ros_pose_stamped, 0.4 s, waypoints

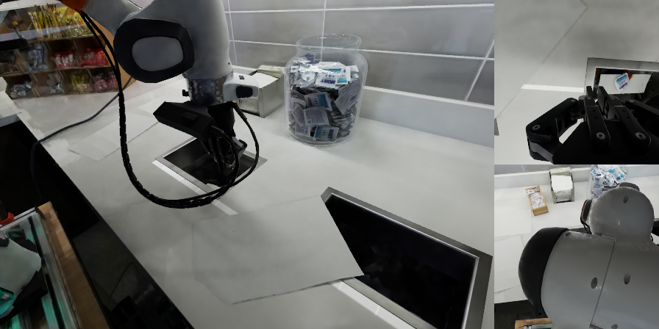R 469 -200 61, -3 0 -100, -10 99 0, 14. Camera 224 -575 404, 51 61 -61, 71 -70 -11
pose: {position: {x: 0.4690, y: -0.2002, z: 0.0612}, orientation: {x: 0.052, y: -0.999, z: 0.000, w: 0.014}}
gripper: {position: 0.0142}

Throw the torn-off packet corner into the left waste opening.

pose: {position: {x: 0.4829, y: -0.1293, z: 0.0589}, orientation: {x: 0.190, y: -0.982, z: 0.001, w: 0.001}}
gripper: {position: 0.0001}
